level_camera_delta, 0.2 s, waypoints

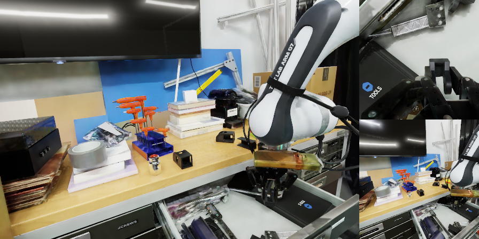R 250 369 468, 0 100 0, -96 0 28, 26. Camera 652, -2 23 97, 100 7 0

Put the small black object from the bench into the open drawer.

R506508495500498500474
